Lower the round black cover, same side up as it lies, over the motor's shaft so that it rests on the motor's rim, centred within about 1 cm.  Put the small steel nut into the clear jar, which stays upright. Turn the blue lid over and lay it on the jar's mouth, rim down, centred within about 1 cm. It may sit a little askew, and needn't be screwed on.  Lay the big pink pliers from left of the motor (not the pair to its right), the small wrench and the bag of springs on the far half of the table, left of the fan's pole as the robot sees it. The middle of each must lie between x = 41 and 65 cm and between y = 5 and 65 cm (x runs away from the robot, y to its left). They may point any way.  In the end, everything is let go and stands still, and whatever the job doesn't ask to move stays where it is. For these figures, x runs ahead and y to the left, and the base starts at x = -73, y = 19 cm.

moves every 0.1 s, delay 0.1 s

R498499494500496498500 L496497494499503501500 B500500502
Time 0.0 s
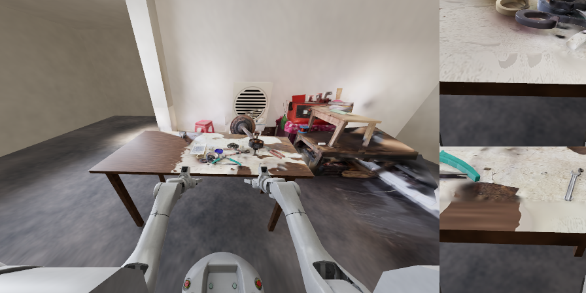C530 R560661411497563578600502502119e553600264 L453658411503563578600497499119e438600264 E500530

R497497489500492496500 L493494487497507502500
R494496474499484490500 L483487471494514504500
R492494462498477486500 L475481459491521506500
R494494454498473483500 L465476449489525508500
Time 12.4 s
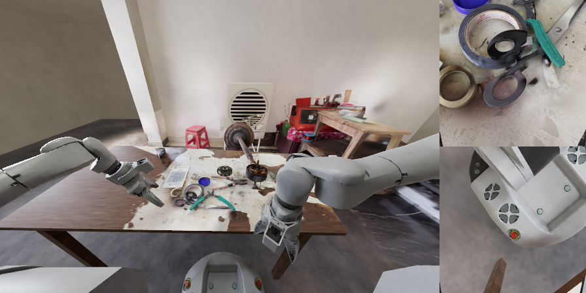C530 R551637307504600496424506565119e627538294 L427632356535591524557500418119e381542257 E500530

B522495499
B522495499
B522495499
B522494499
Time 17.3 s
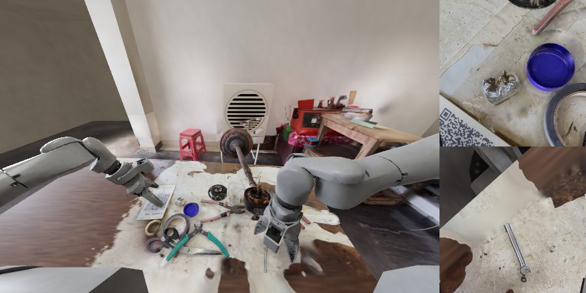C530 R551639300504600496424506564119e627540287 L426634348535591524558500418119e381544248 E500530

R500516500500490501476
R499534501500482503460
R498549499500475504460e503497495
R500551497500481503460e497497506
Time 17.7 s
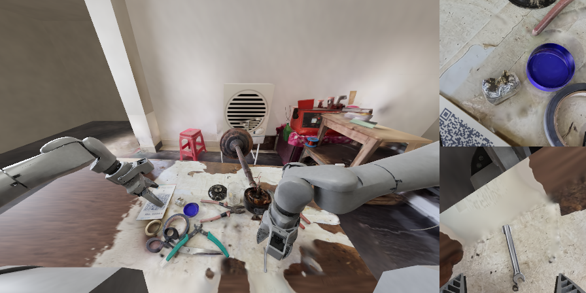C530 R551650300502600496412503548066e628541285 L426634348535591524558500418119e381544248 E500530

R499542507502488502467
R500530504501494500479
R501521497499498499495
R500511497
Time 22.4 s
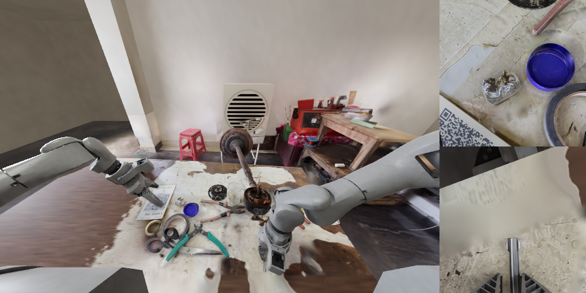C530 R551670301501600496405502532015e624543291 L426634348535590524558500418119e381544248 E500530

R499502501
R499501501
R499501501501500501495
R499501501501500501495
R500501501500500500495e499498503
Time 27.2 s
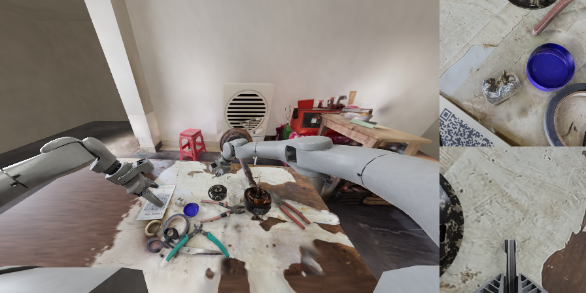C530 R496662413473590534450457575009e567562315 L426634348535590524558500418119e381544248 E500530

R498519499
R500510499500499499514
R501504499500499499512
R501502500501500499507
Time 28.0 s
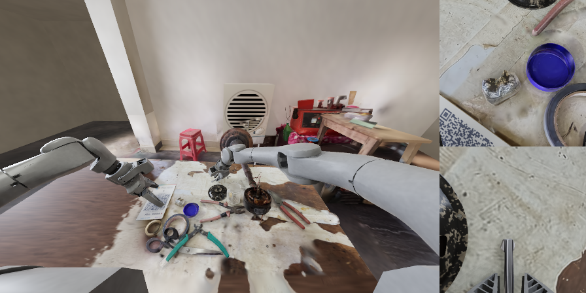C530 R495668413473590534450457575019e562566313 L426634348535590524558500418119e381544248 E500530

hold
hold
hold
R502492499
R502484497
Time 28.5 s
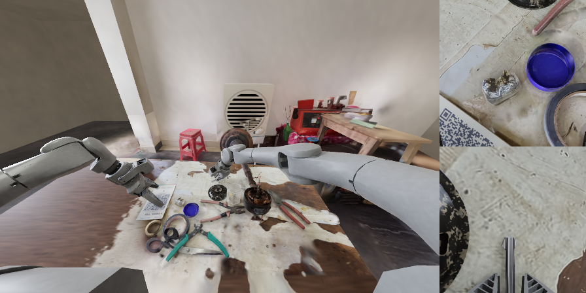C530 R495668413473590534450457575019e564565314 L426634348535590524558500418119e381544248 E500530

R506470489499498499500
R507462480499496499500
R509470461498491497500
R509483443497486494500
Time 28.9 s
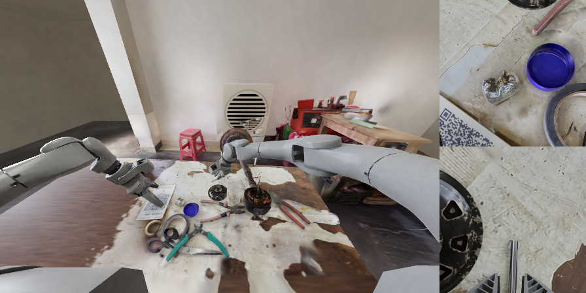C530 R497659405473591531445459572019e575560316 L426634348535590524558500418119e381544248 E500530

R509489435497483492500
R508490432497482492500
R510491431496481493500e529489493
R512492431496481493500e526491492
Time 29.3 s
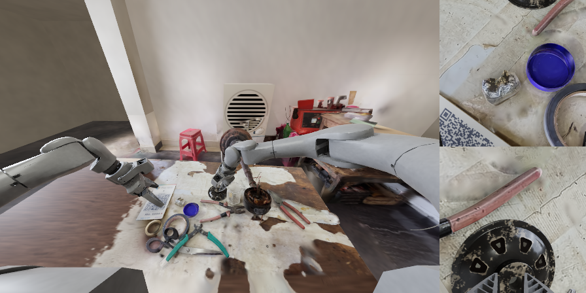C530 R500656380476595522427468560019e589553315 L426634348535590524558500418119e381544248 E500530

R518494431496482493500
R526495433496481492500
R536494439497481492505
R543495444497482492505
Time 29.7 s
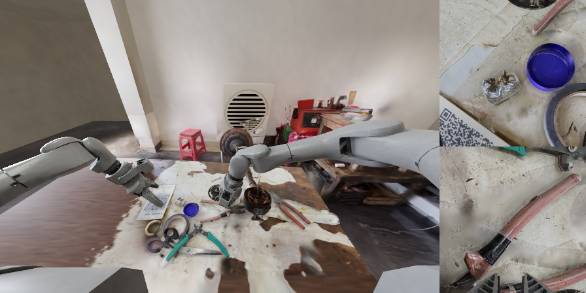C530 R510655348484598509409482536020e601548311 L426634348535590524558500418119e381544248 E500530

R552496451497484493500
R557496456497485494500
R560497461497486494500
R562497464497486494500
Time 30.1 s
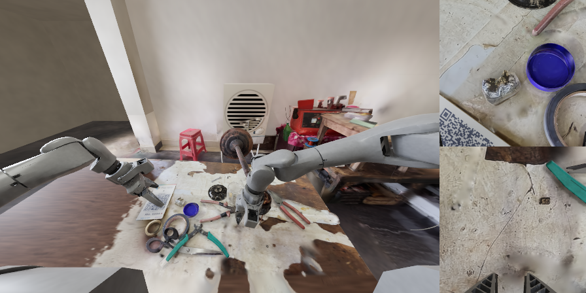C530 R531656327493600501401493514023e616542301 L426634348535590524558500418119e381544248 E500530

R557500468498487495500
R551503472499489495500e524489466
R534513482499493497500e512494481
R515518496500496499500
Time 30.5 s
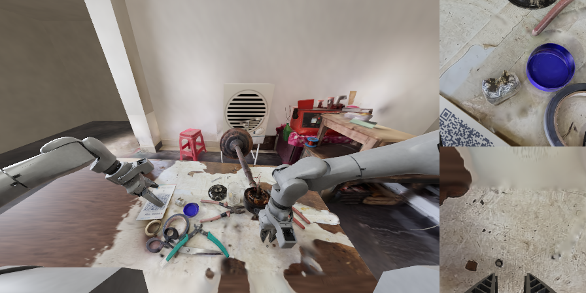C530 R554659313501600497400500496023e627539288 L426634348535590524558500418119e381544248 E500530

R507519499
R502516497
R501508498
R501503499
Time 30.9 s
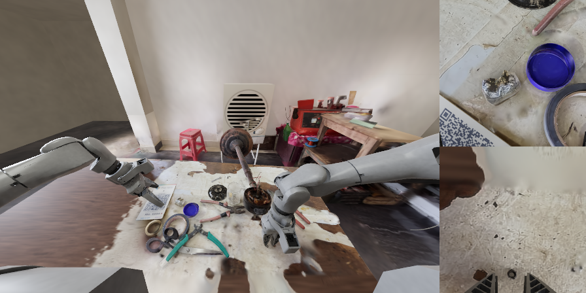C530 R556665313501600497400501494023e627540288 L426634348535590524558500418119e381544248 E500530

hold
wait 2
R500506500500500500495
R499513500500500500495
R500512499500500500494
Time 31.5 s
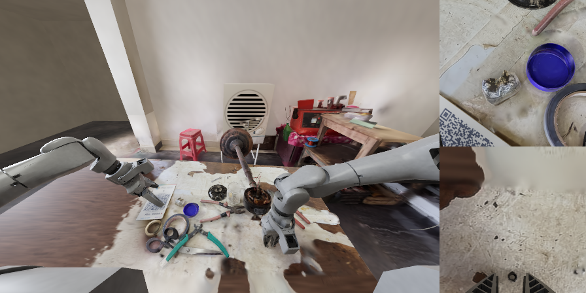C530 R556667313501600497400501494020e627540288 L426634348535590524558500418119e381544248 E500530

R500509499
R500505500
R500503500
hold
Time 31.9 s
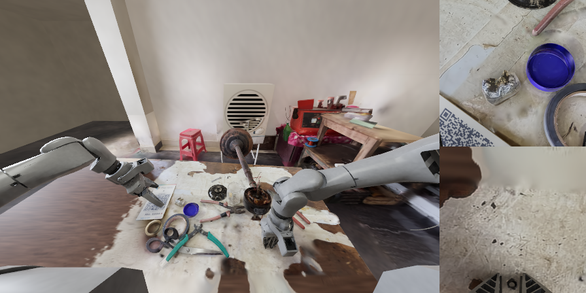C530 R556670312501600497400501494016e626542289 L426634348535590524558500418119e381544248 E500530

hold
R500501500500500500495
R500501500500500500495
R500500499500500500495
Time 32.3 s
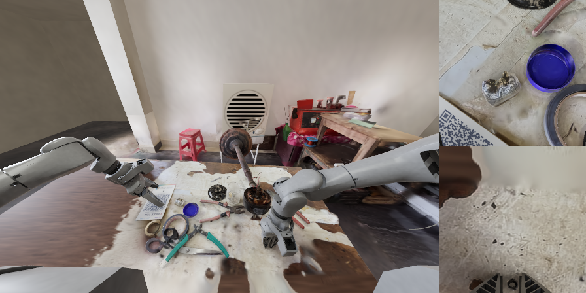C530 R556670313501600497400501494012e626542289 L426634348535590524558500418119e381544248 E500530

R500499499500500500495
R500499500500500500495
R500499500500500500495
R500500500500500500495
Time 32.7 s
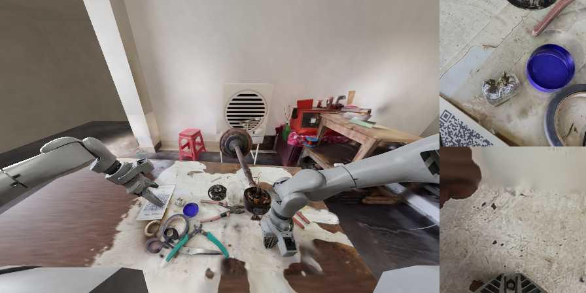C530 R556670312501600497400501494008e626542289 L426634348535590524558500418119e381544248 E500530

R500500500500500500495
R500499500500500500507
hold
hold
hold
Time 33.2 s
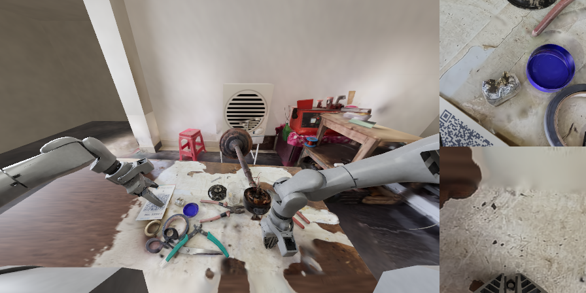C530 R556670312501600497400501494008e626542289 L426634348535590524558500418119e381544248 E500530

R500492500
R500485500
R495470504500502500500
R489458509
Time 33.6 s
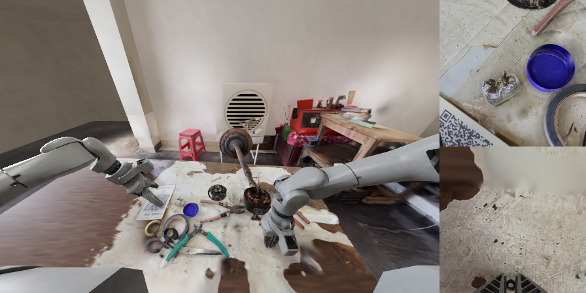C530 R556666312501600496400501494008e626540289 L426634348535590524558500418119e381544248 E500530

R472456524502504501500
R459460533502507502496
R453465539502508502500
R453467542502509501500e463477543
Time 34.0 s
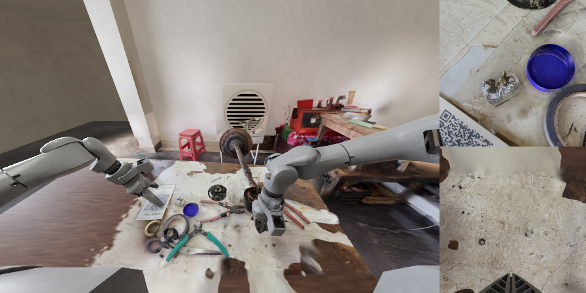C530 R543650321499600497400499502000e622535296 L426634348535590524558500418119e381544248 E500530

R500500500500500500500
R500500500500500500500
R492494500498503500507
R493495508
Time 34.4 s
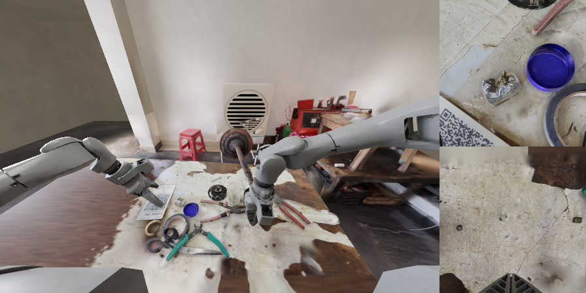C530 R538647324498600496400498507000e617531302 L426633348535590524558500418119e381544248 E500530

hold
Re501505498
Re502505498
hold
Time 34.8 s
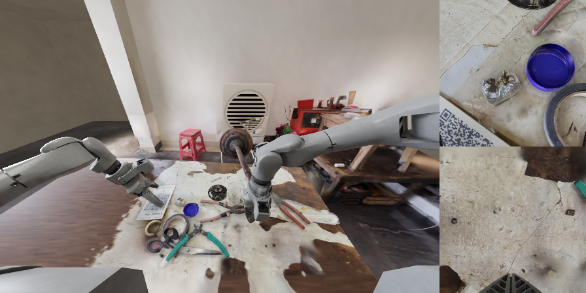C530 R537645326498600497400499508000e616531303 L426633348535590524558500418119e381544248 E500530

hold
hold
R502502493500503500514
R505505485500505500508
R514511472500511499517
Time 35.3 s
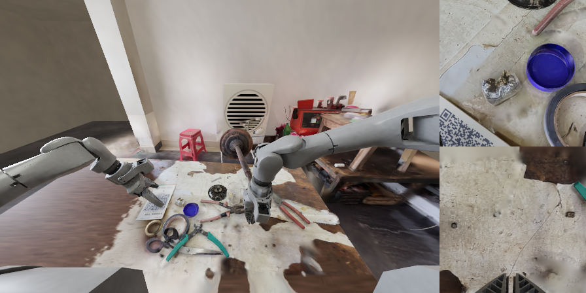C530 R537646324498600497401499510006e617532302 L426633348535590524558500418119e381544248 E500530

R522516462499516498513e518503479
R533522472499518499511e522502472
R539522493501517500505
R529526502501512500500
